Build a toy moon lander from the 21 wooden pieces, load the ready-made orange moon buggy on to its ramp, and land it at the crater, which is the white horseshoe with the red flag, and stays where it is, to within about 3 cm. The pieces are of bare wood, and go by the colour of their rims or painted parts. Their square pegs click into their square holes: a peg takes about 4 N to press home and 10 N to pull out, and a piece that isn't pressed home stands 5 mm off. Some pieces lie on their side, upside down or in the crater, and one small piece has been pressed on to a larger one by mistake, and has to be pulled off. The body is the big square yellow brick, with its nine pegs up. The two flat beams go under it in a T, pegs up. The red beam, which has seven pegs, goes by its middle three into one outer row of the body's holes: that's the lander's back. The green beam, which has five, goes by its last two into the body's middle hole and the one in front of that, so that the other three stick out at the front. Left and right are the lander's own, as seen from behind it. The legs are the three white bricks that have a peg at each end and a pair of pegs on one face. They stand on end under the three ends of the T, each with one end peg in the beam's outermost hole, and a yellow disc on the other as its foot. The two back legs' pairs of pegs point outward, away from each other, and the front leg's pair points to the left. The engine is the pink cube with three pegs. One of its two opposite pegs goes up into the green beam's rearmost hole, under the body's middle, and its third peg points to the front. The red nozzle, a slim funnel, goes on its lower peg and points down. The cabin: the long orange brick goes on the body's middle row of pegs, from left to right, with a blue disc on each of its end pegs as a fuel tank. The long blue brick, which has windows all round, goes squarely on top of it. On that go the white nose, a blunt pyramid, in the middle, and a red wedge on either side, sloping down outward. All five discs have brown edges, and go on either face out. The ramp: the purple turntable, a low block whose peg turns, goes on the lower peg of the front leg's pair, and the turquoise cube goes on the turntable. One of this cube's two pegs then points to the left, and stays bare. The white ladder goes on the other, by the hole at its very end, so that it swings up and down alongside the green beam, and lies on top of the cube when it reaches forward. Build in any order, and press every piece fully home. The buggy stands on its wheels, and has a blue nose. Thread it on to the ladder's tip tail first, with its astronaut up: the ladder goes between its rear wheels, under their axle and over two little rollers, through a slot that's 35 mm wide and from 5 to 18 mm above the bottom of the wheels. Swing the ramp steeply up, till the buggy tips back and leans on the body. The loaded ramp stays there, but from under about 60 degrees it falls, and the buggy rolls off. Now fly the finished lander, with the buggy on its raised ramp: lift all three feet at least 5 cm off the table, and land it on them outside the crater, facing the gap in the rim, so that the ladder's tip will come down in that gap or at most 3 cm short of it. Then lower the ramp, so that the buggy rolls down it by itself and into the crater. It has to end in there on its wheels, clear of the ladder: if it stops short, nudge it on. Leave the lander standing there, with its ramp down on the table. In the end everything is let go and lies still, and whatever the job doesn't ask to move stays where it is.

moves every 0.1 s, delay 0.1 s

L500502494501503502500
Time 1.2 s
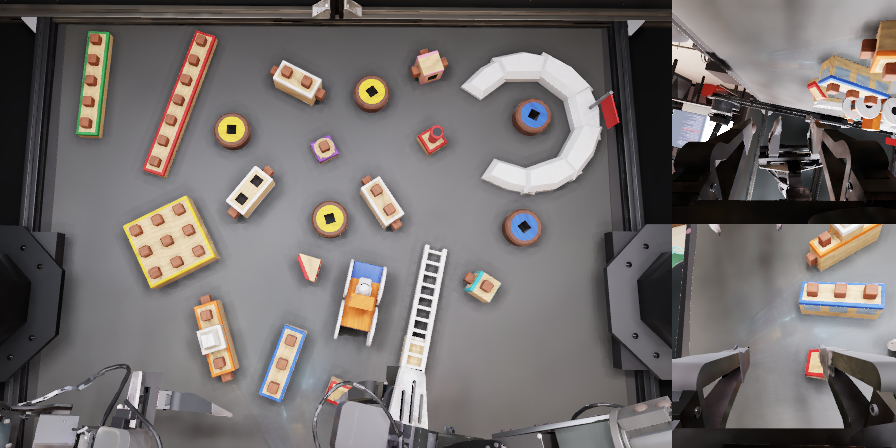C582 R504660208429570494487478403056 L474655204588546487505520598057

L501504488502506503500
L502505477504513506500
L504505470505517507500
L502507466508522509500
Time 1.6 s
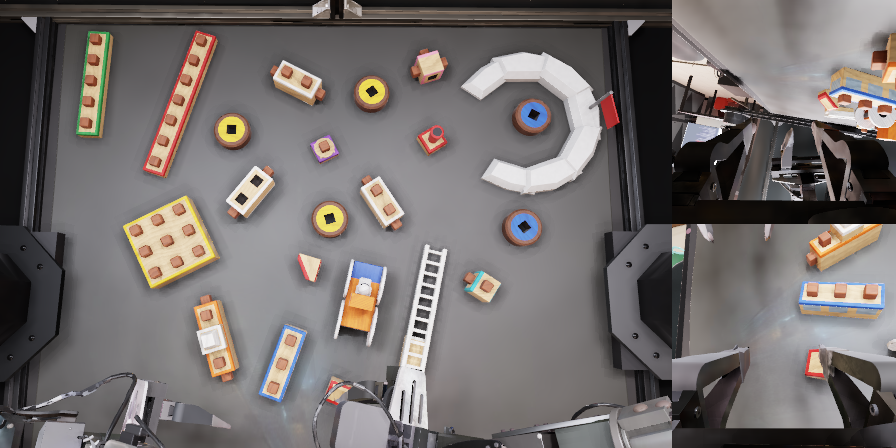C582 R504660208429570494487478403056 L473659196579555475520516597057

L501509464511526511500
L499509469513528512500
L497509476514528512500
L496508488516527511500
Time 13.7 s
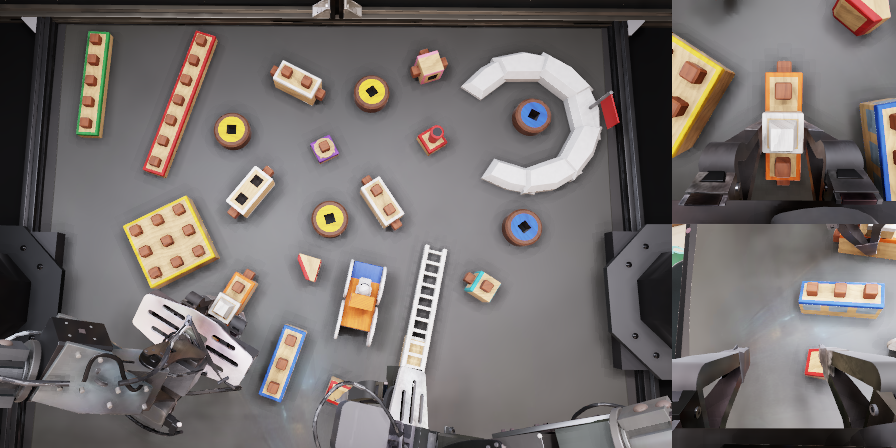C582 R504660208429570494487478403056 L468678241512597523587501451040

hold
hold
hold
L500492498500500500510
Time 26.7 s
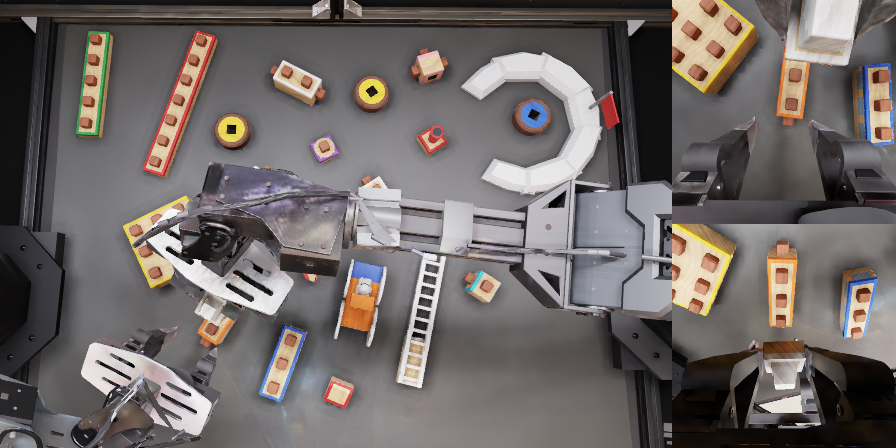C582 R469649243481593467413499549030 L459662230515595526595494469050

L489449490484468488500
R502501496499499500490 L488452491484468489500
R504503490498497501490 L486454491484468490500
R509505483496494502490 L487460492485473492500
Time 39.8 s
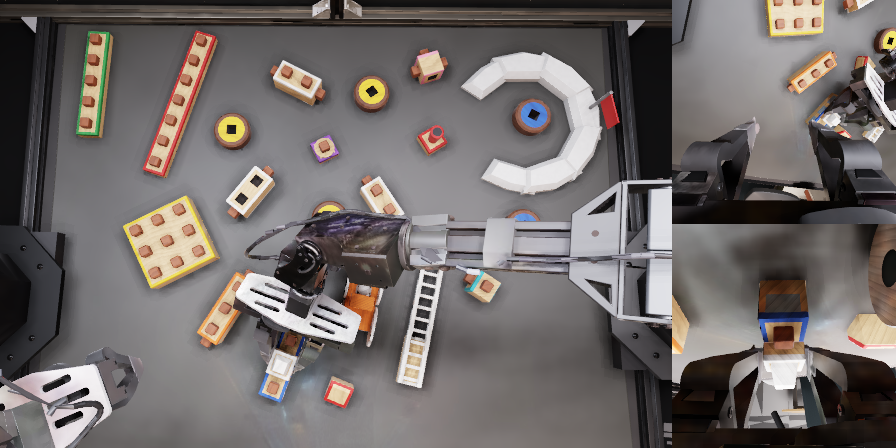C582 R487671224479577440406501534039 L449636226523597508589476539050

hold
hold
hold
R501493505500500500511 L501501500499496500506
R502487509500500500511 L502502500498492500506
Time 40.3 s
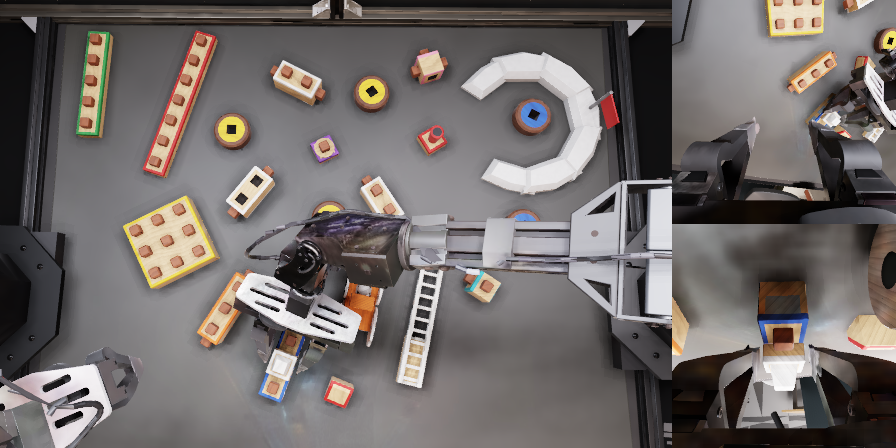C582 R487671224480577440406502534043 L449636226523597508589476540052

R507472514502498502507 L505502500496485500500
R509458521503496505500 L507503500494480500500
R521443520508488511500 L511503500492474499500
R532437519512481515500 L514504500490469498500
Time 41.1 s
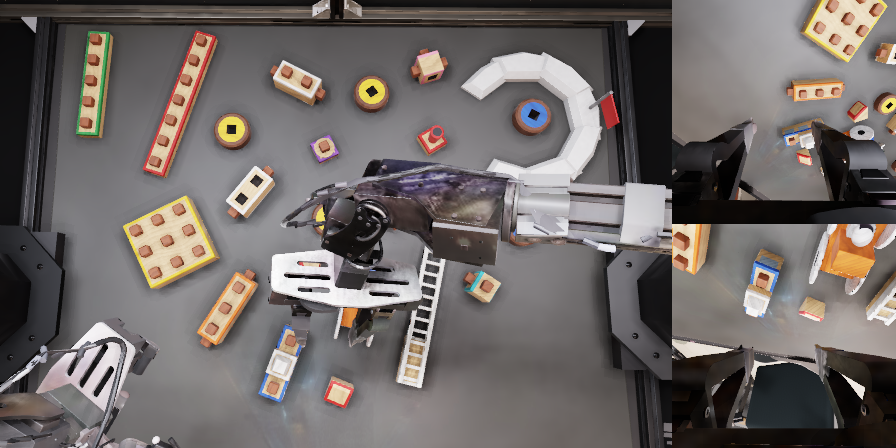C582 R508639235479585452405471488049 L454641227519598505539488591055

R554455512519473516500 L517503502490466498500
R555460512519473515500 L518503502490465498500
R549469511517477512500 L518504502491465499500
R542477510515481510500 L518504502491466499500
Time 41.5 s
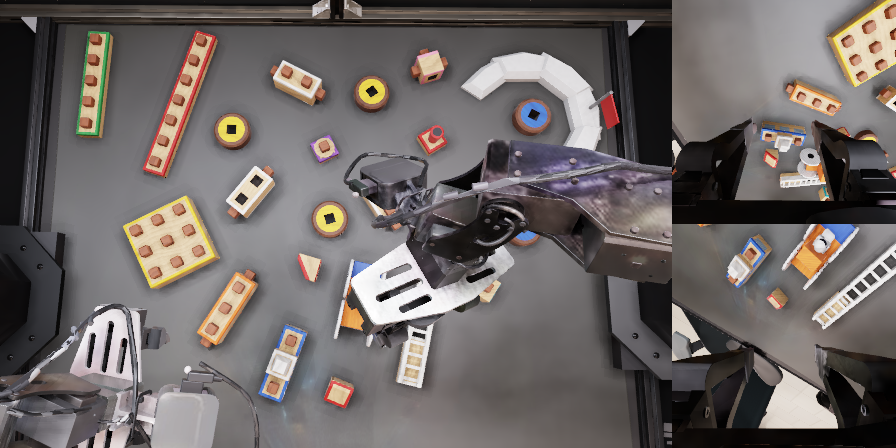C582 R526626240477590464421461453049 L459644227518598503495498600055

R531485508511486507500 L518504503491466499500
R524490507508490505500 L519503504490465498500
R513496504505494502500 L519504505491466498500
R505499502502497501500 L519504506491466499500
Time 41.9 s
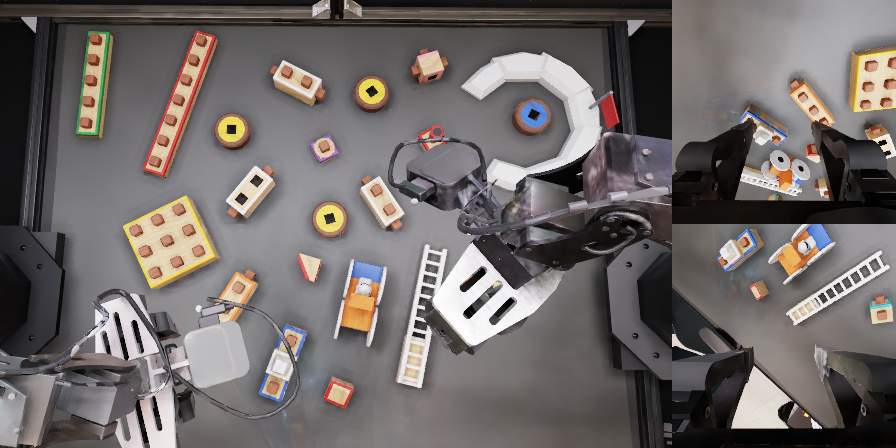C582 R533622242475592470429461441049 L464646229517598500453508588055

L519504506491466499500
L519504507491465499500
L520504508491466499500
L520504509491466499500
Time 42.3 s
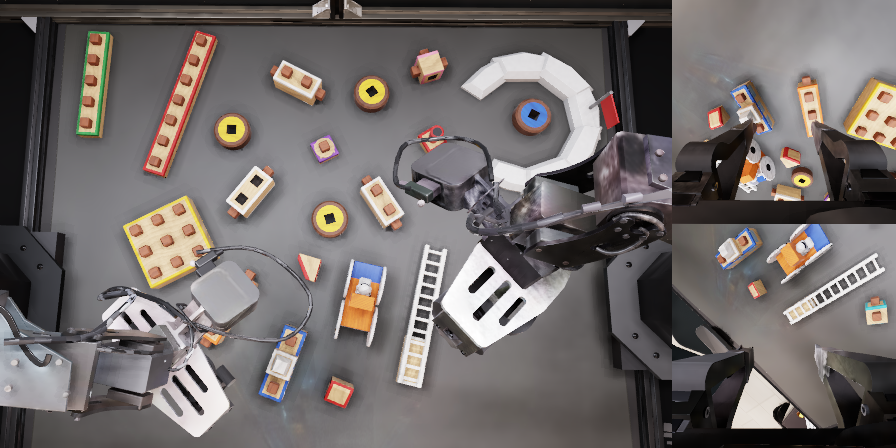C582 R534622242475592470430461440049 L469649230517599498423515563055

L520504510491466499500
L520504511492465499500
L520504511492466499500
L519505512492466499500
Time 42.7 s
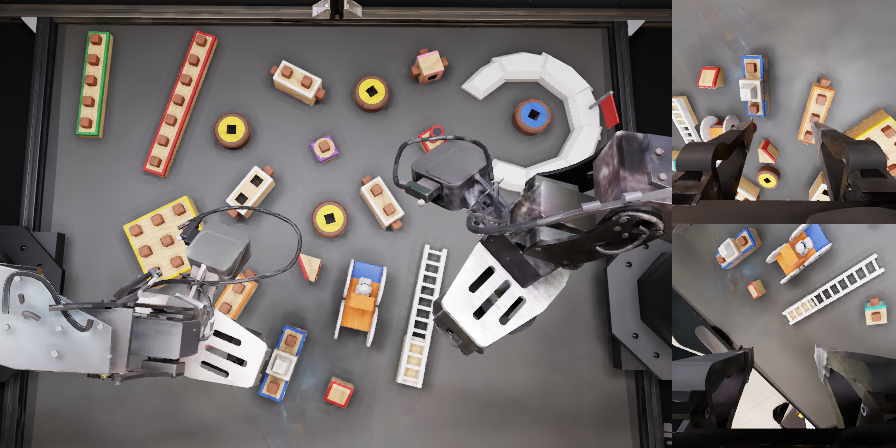C582 R534622242475592470430461440049 L475652234518598496404518522055

L519504513491466499500
L519504514491466499500
L519504515491465499500
L518505516491465500500
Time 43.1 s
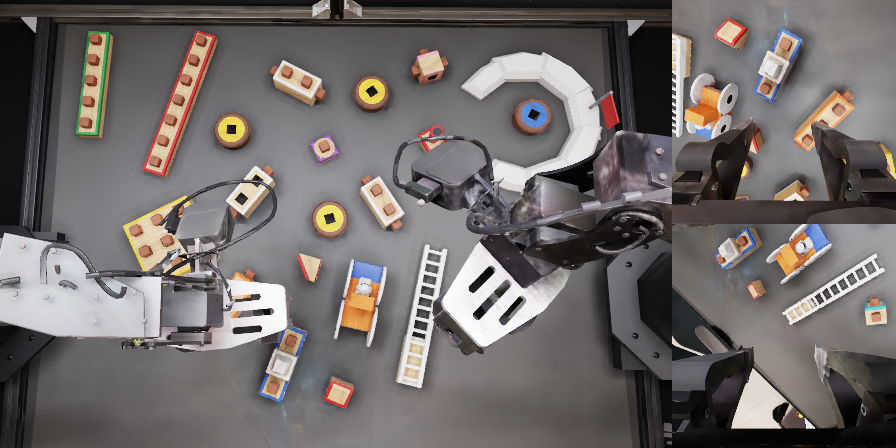C582 R534622242475592470430461440049 L480655238519598494404517476055

L517505517491466500500
L516506517491466500500
L516505519492466500500
L516505519492466500500
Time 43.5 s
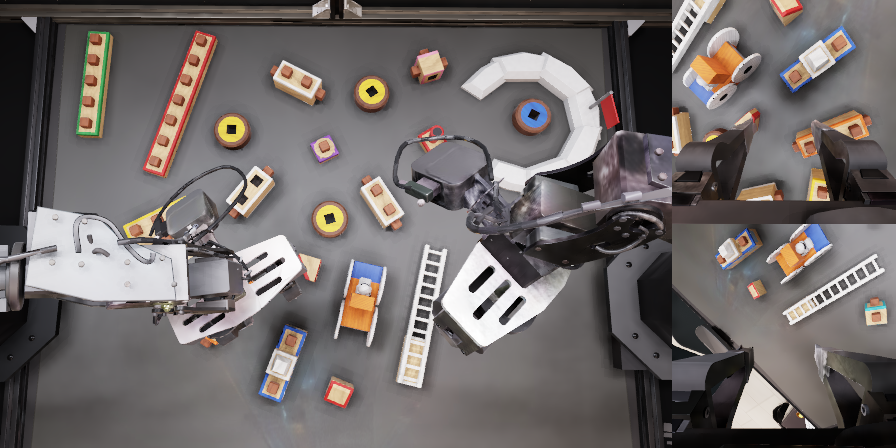C582 R534622242475592470430461440049 L486658244520598493424511436055

L516505520491466500500
L515506520491466500500
L513508519492469499500
L513510516493473499500
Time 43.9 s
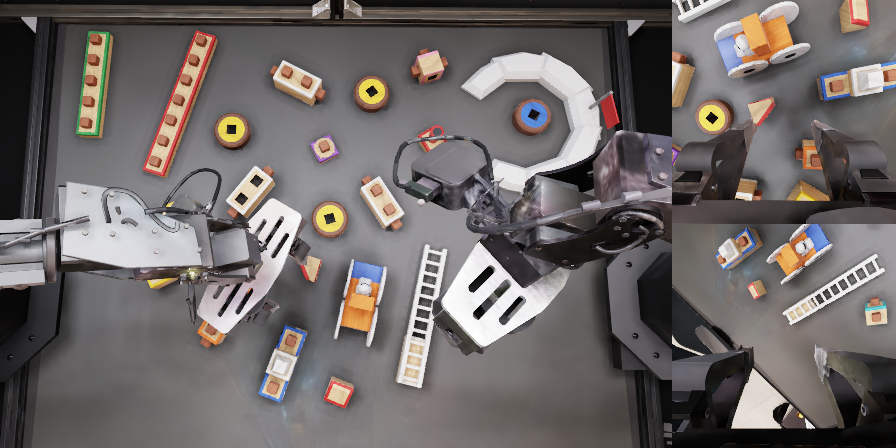C582 R534622242475592470430461440049 L490662251522597492457502410055

L512516510495482499500
L511521505497490499500
L509519501499496499500
L508515499
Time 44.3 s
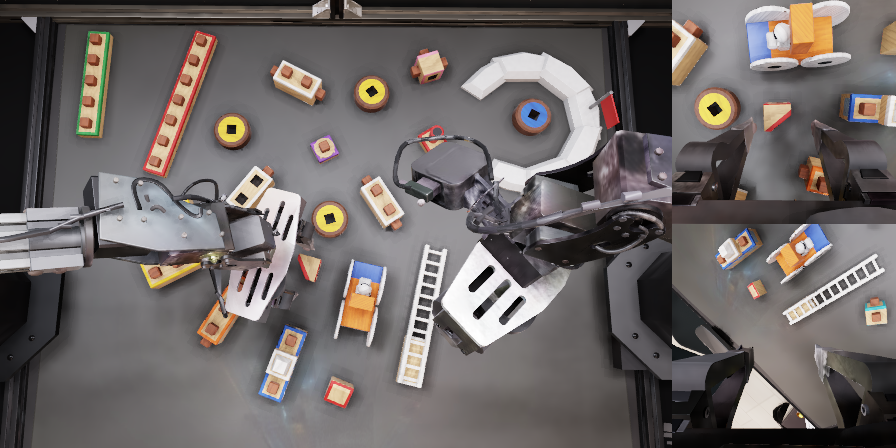C582 R534622242475592470430461440049 L494670254523597492472499404055

L505506499
L503501499
L502498499
L502496499
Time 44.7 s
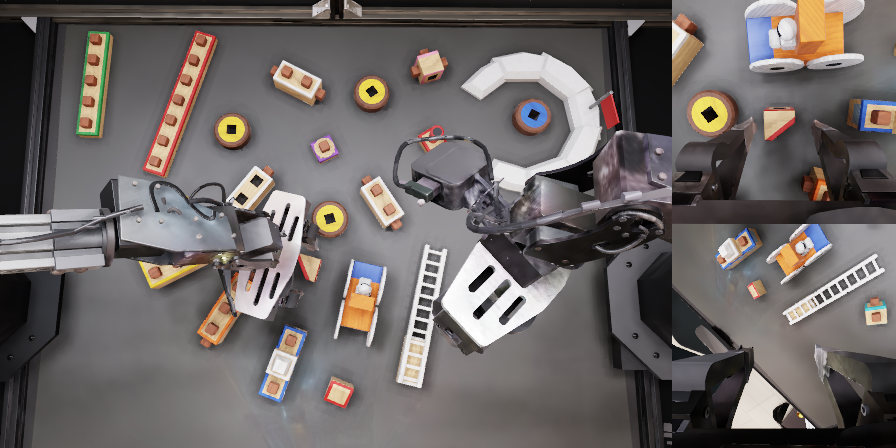C582 R534622242475592470430461440049 L494672254523597492472499404055

L502496498
L501496498
L502496499
L502496500
L502496499
L501497499
L501497499
L501497500
L501497500
hold
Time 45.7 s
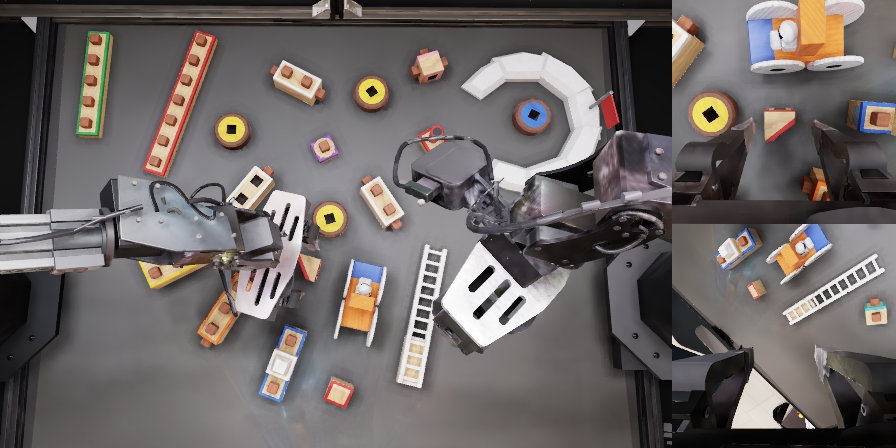C582 R534622242475592470430461440049 L494672254524597492473499404055

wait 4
L501505499
L502510498
L502512498
L501515498
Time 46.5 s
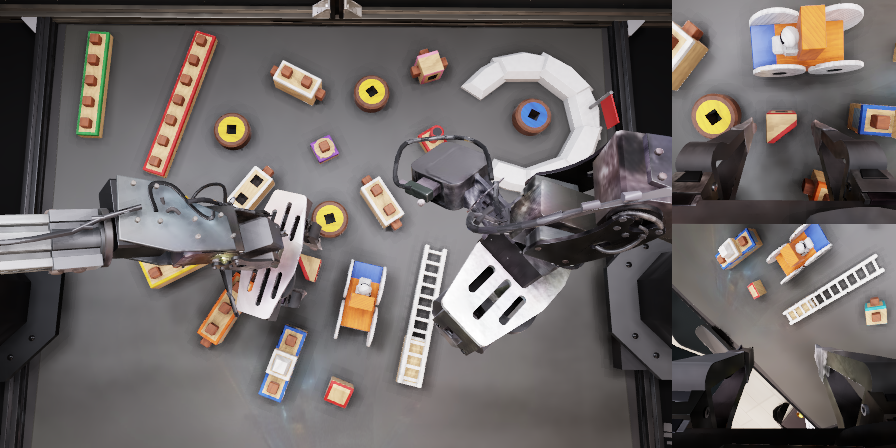C582 R534622242475592470430461440049 L496672254525596492473499404055

L500516498
L500516498
L499513498
L500512498
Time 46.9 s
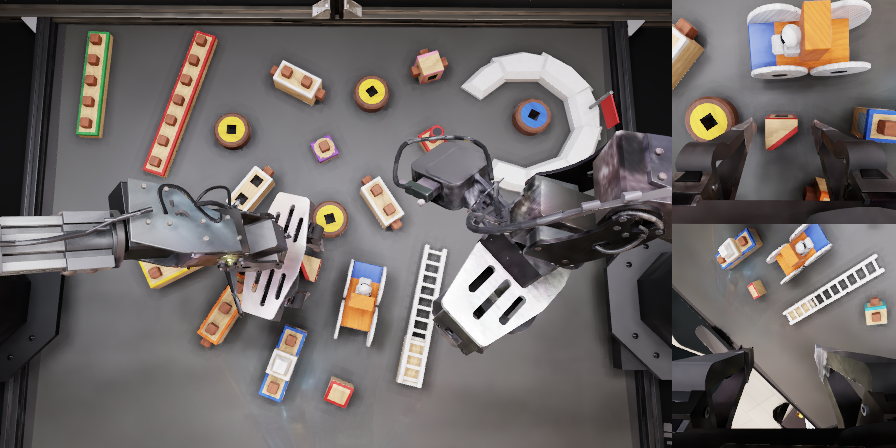C582 R534622242475592470430461440049 L496675254525596492473499404055

L499514498
L500511498
L499509499
L498508499
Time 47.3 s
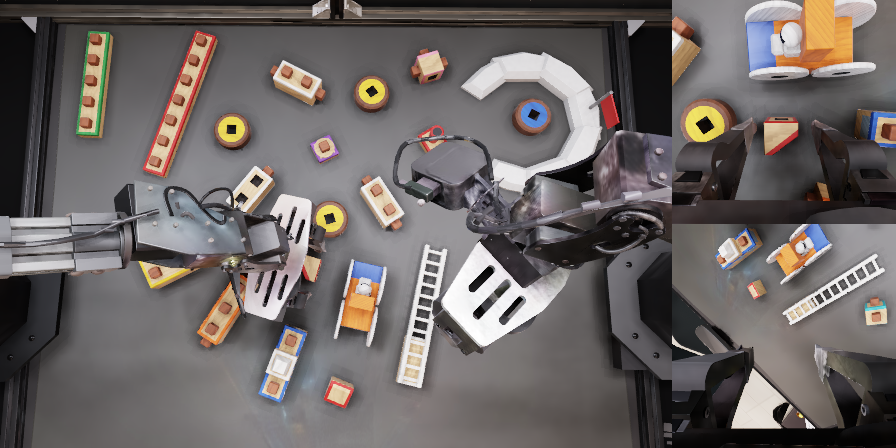C582 R534622242475592470430461440049 L497676254525596492474499404055

L498507499
L498507499
L499507499
L498506499
L499503499
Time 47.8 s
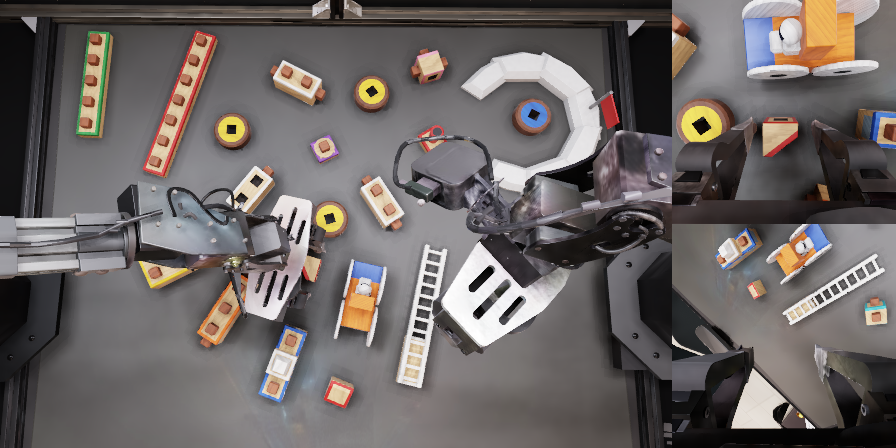C582 R534622242475592470430461440049 L496677254525597492473499404055

hold
hold
hold
hold
L500500500500500500460
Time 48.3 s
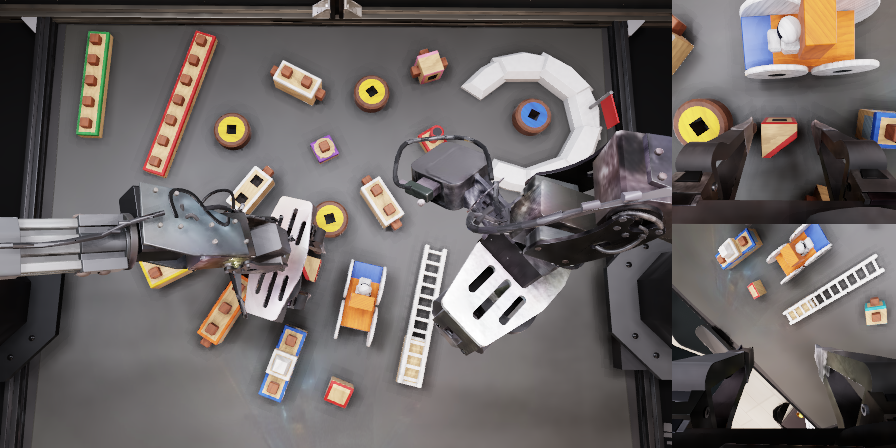C582 R534622242475592470430461440049 L496678254524597492473499404055

L500500500500500500460
L499501500500500500460
L499501500500500500469
L499501500500500500470
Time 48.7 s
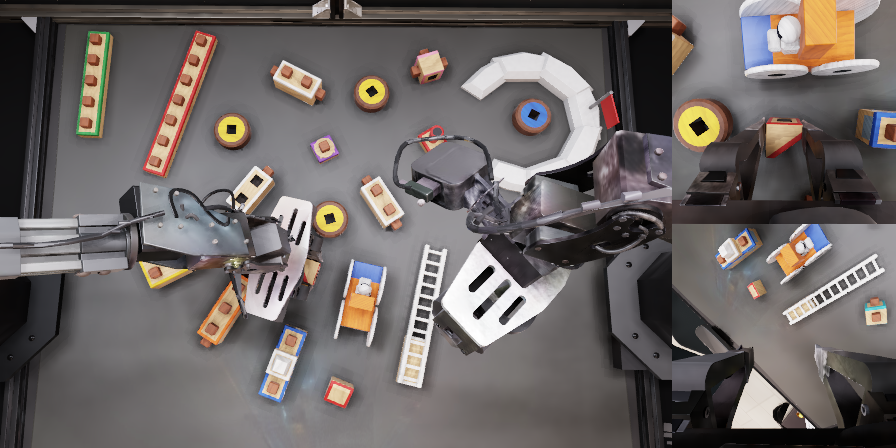C582 R534622242475592470430461440049 L496678254524597492473499404031

L499500500500500500470
L500493500
L500486500
L498473494501504502490
L499460488502507503490
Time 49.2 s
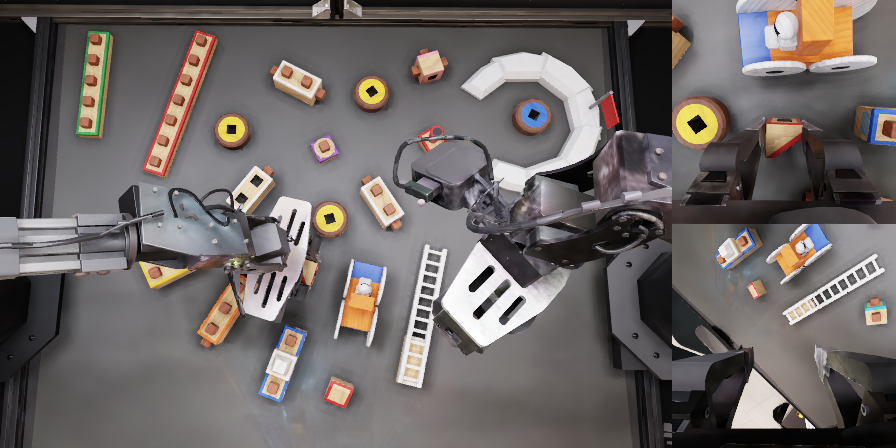C582 R534622242475592470430461440049 L495676253522597492471498404031

L492455473505516508490
L486457463508523513490
L480459460511526515490
L477461462513527516490
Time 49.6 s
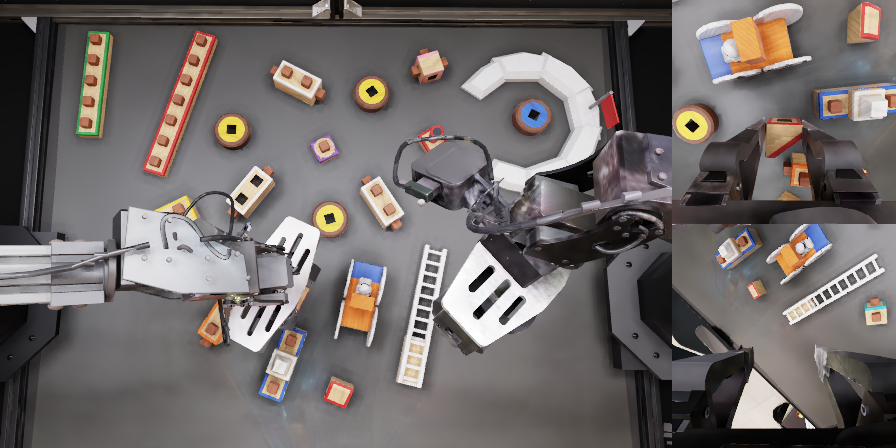C582 R534622242475592470430461440049 L490664242504600495449498414031

L475459468515526515490
L473459472517525516490
L473463475519523515490
L472470477520522515490
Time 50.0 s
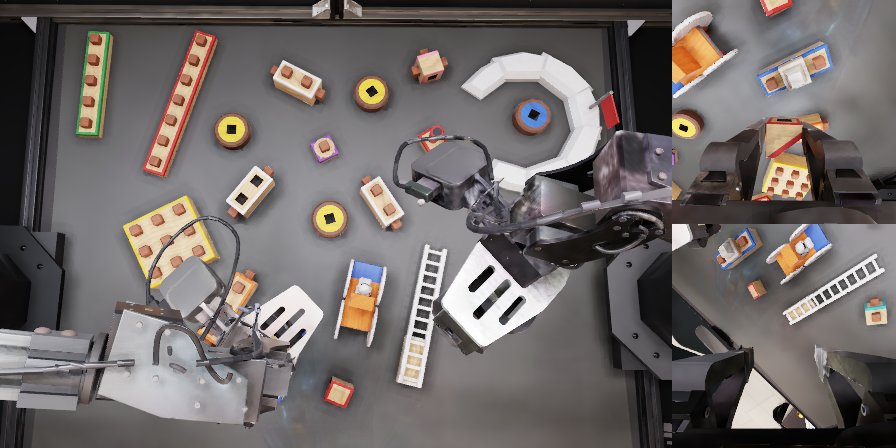C582 R534622242475592470430461440049 L480652230485598516425499434031

L475484478522521514490
L477496479524521514490
L479510480526521512490
L482519481527521510490
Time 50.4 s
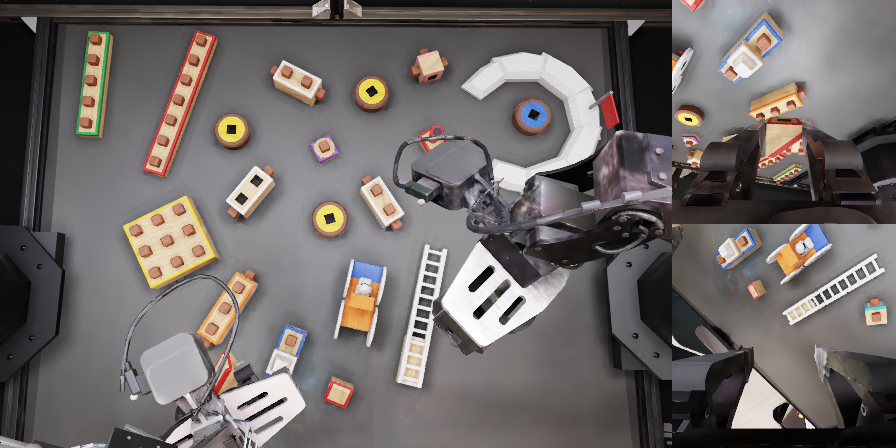C582 R534622242475592470430461440049 L471650222477586546410499457031

L484526483526521508490
L484529486526520507490
L486527490523518505490
L488524491521517504490
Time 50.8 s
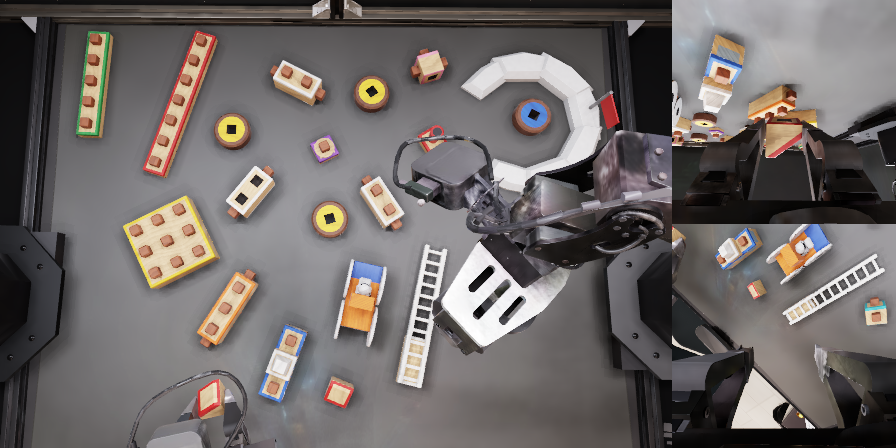C582 R534622242475592470430461440049 L466660215485566573402499481031

L491522494518515502490
L492523495516513502490
L495522498511509500490
L497521501507505500490
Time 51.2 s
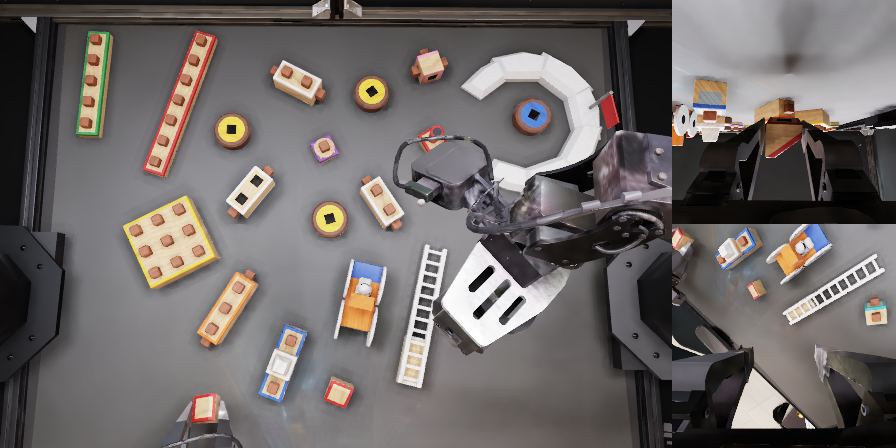C582 R534622242475592470430461440049 L463669212497552585400498498031

L498517503504502500490
L498514504
L499509504
L499506504
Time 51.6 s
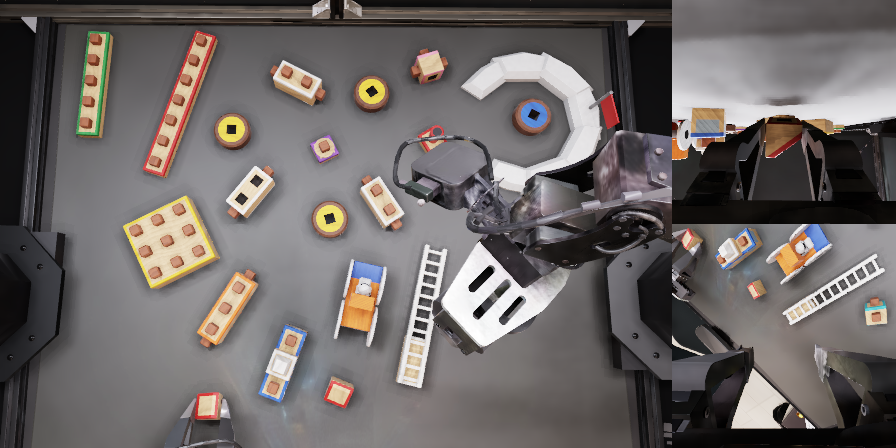C582 R534622242475592470430461440049 L463675212498550586400497499031

L499503504
L499501503
L499498504
L499498503
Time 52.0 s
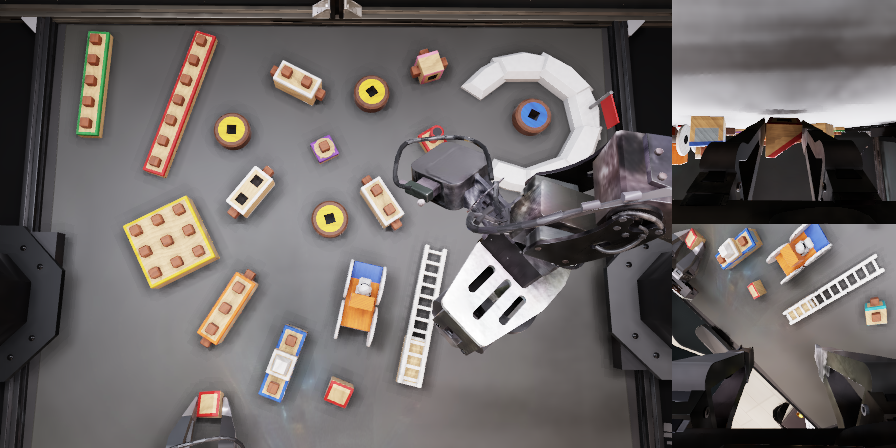C582 R534622242475592470430461440049 L463676213498550586400497499031

L499497503
L500497504
L500498503
L500498502
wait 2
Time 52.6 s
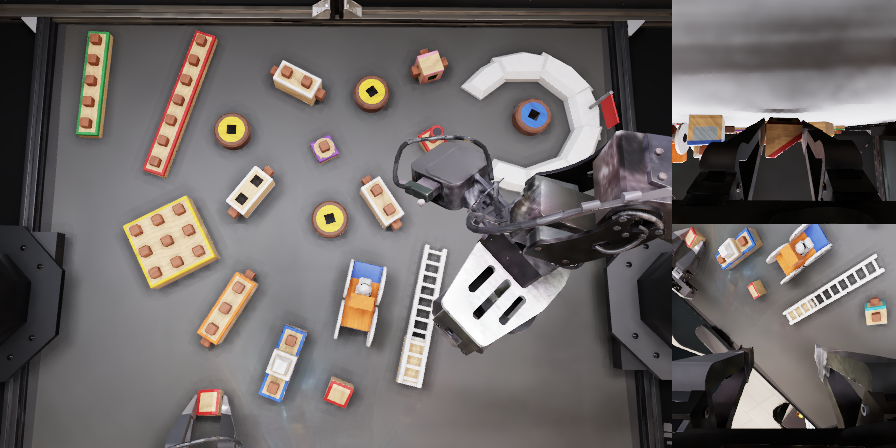C582 R534622242475592470430461440049 L462676213498549587400497499031

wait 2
L501500503
L502501506500500499490
L502501506
L502502504
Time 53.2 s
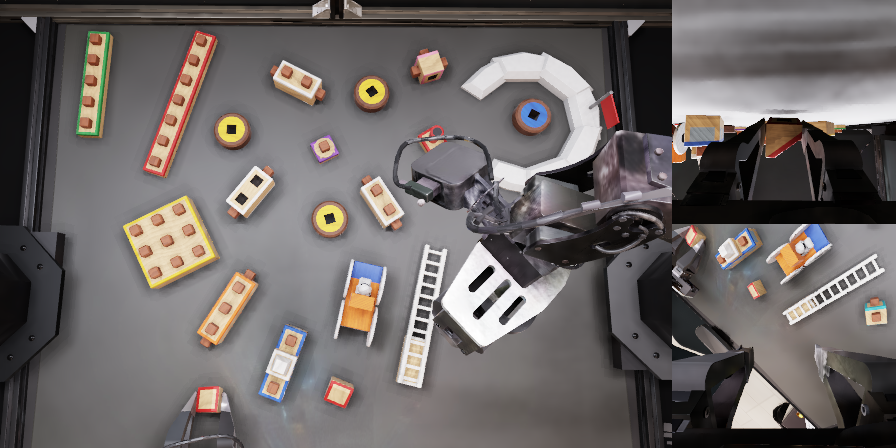C582 R534622242475592470430461440049 L462676214499548588400498500031

L502503503
L502502502
L502501502
L502501502
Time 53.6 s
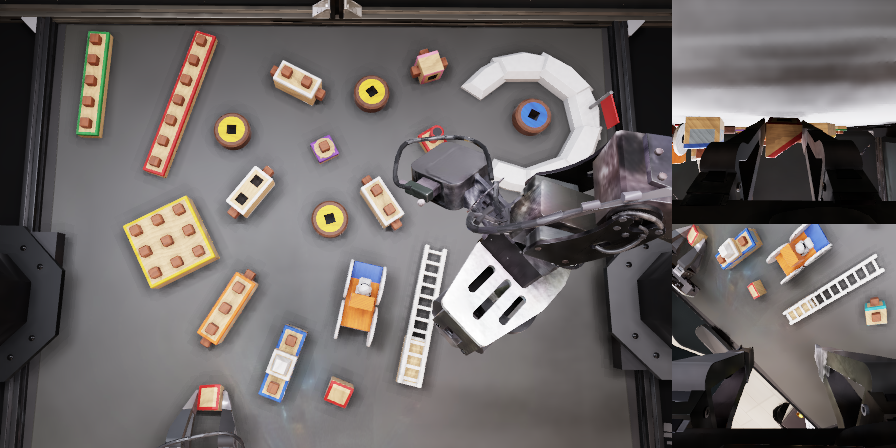C582 R534622242475592470430461440049 L463677215499549587400498500031

L501501502
L501501502
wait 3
L500500500500499500514
L500500499500499500509
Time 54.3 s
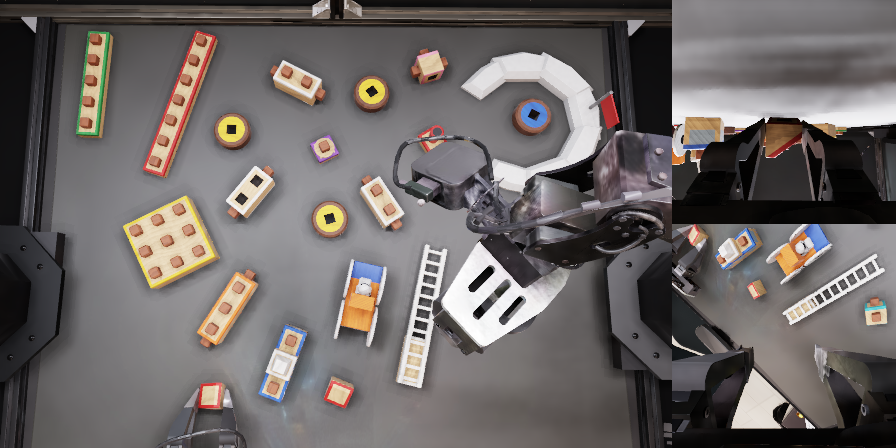C582 R534622242475592470430461440049 L463677215499549587400498500032

L500500500500500500507
hold
hold
hold
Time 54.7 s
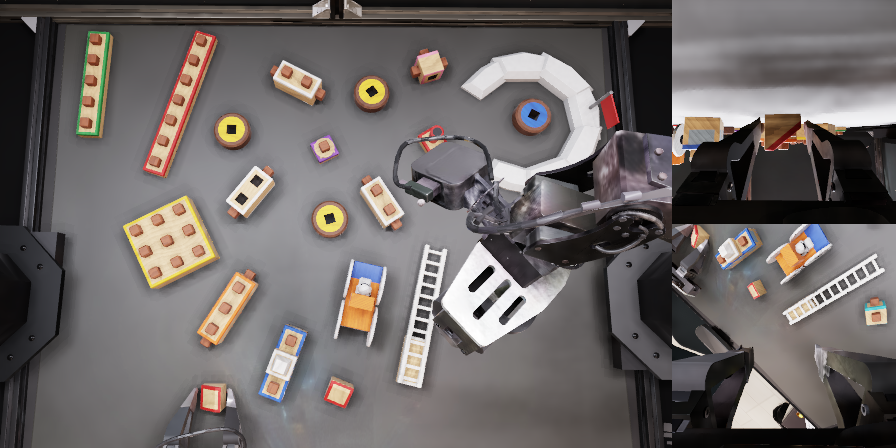C582 R534622242475592470430461440049 L463677215499549587400498499040

L500496493500500500511
L501491487500500499511
L504481478499504499506
L506473471497509499500
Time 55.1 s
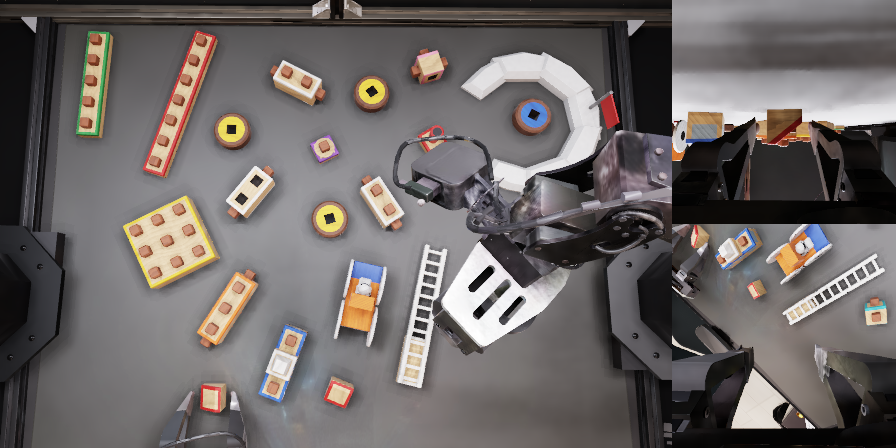C582 R534622242475592470430461440049 L463675213498549587400499499050

L512468479493521499500
L519466491490531498500
L519472503490536499500
L516477508491537499500
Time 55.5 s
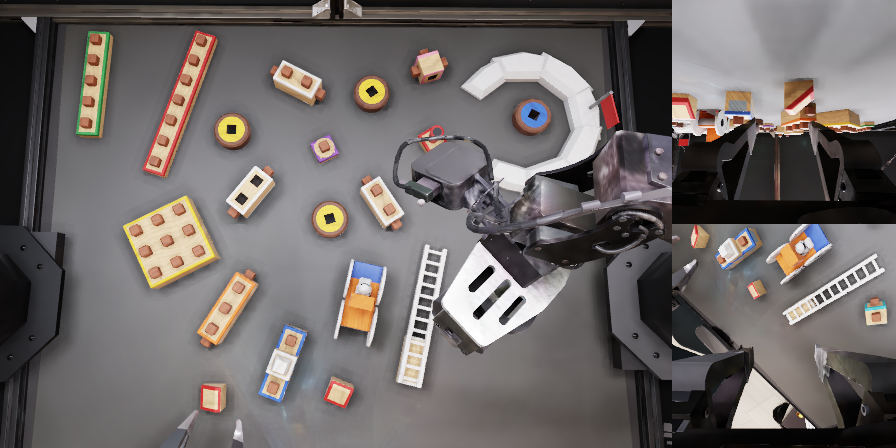C582 R534622242475592470430461440049 L469665210524557579404500529050

L509483507493538501506
L505486504494539501506
L498491502497539502500
L492493500498539503500
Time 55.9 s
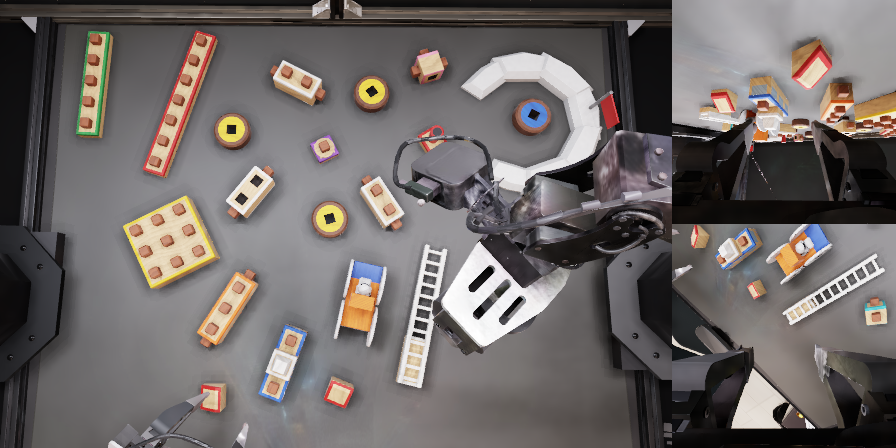C582 R534622242475592470430461440049 L471660213554564556426503567055

L484498499499539504500
L479501498500538504500
L473508497501538504500
L469512497502539504500
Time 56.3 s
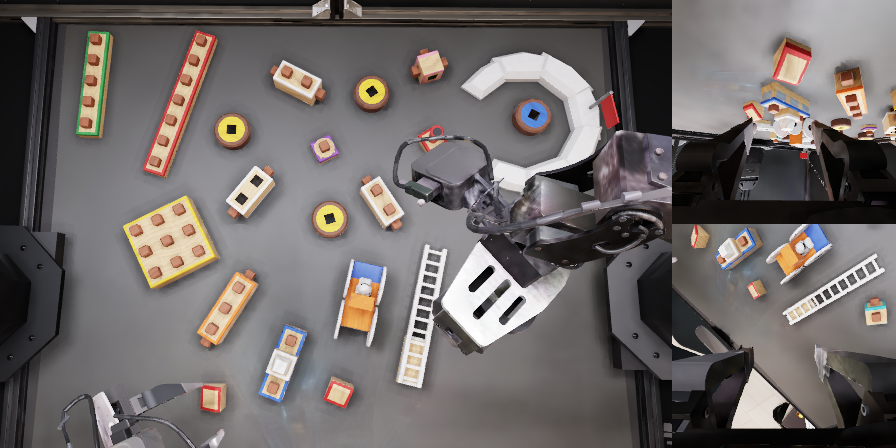C582 R534622242475592470430461440049 L465660213569567526463503593055

L472519498503534504500
L477523498504529504500
L490524500503517503500
L501522500502509502500
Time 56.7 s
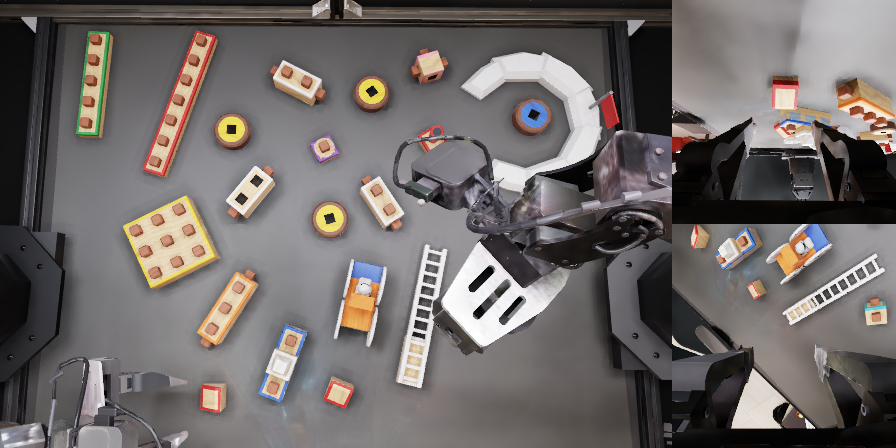C582 R534622242475592470430461440049 L458665212572569502497501600055

L506518501503504502500
L505516502503502502500
L502511501
L501508500
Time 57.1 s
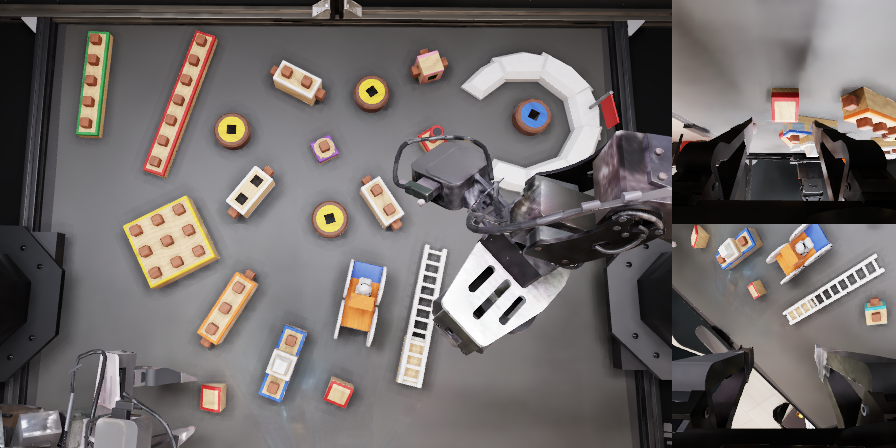C582 R534622242475592470430461440049 L460669212572569501499500600055

L500505499
L500504499
L499505500
L499505500
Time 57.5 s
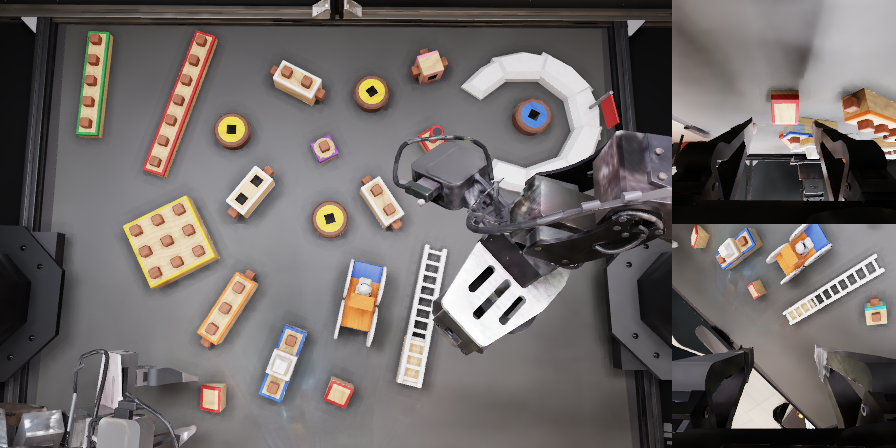C582 R534622242475592470430461440049 L460669212572570501499500600055

L500503500
hold
hold
hold
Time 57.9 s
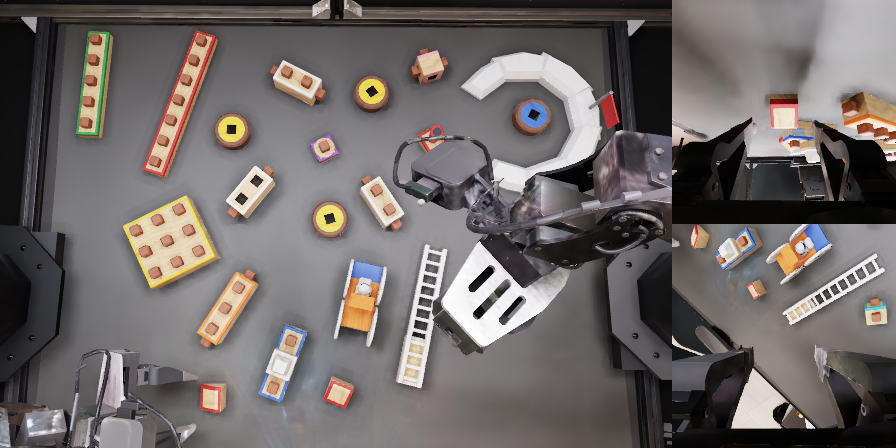C582 R534622242475592470430461440049 L460670213571570501500499600055

hold
L504503499
L506506500
L508509500
L508508500
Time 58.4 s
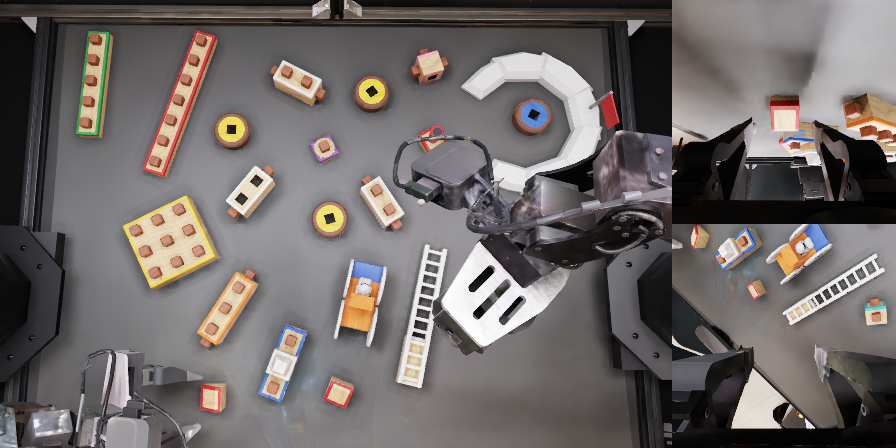C582 R534622242475592470430461440049 L462672212571570501499499600055

L507507500
L505504500
L505504499
L505505500
